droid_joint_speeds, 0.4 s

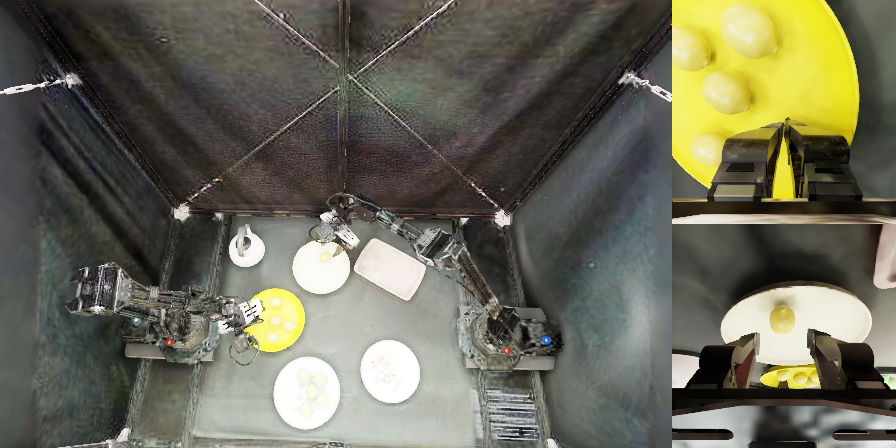R joints -40 48 -35 35 76 -94, 271 38 66, -41 38 -83, -70 -72 2, 50. L joints 9 -18 74 4 13 69, 37 263 16, 6 -34 -94, -42 84 -34, 0. Camera -233 1 1252, 45 1 -89, 3 -100 0

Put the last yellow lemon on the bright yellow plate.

[0.02, 0.10, -0.03, 0.01, -0.05, -0.05, 0.04, -0.01, -0.01, 0.00, 0.03, 0.00, -0.05, 1.00]
